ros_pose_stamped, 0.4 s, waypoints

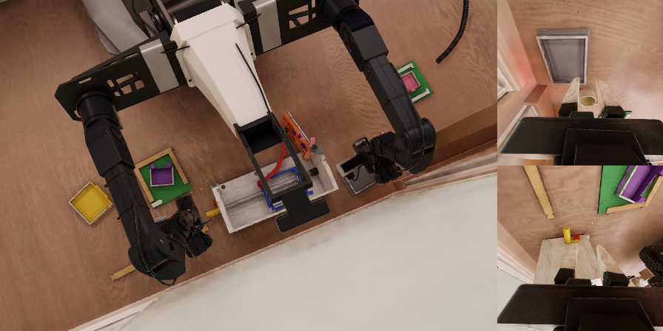R 199 -234 149, -21 19 -96, -97 5 22, 31. L 272 317 81, 0 -1 -100, -100 -6 1, 26. Camera 328 -115 1494, -13 6 -99, 42 91 0
right_pose: {position: {x: 0.1991, y: -0.2343, z: 0.1485}, orientation: {x: 0.675, y: -0.724, z: -0.143, w: 0.012}}
right_gripper: {position: 0.0307}
left_pose: {position: {x: 0.2720, y: 0.3174, z: 0.0811}, orientation: {x: 0.730, y: -0.684, z: 0.001, w: 0.004}}
left_gripper: {position: 0.0258}

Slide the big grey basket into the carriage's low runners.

right_pose: {position: {x: 0.1990, y: -0.2343, z: 0.1486}, orientation: {x: 0.675, y: -0.724, z: -0.143, w: 0.013}}
right_gripper: {position: 0.0322}
left_pose: {position: {x: 0.2773, y: 0.3100, z: 0.0219}, orientation: {x: 0.743, y: -0.669, z: 0.000, w: -0.001}}
left_gripper: {position: 0.0246}
